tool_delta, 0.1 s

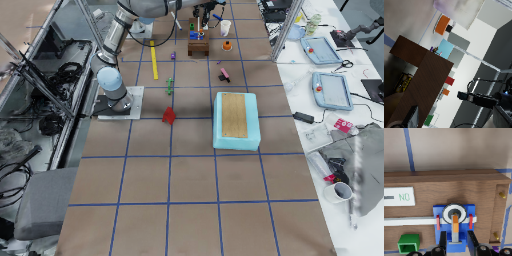R 68 814 1269, -26 96 0, -1 0 -100, 29. L 61 883 1524, 24 1 -97, 46 -88 11, 87. Camera 997, -1 87 49, 100 1 0

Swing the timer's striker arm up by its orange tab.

R501501523500500500499 L500500500
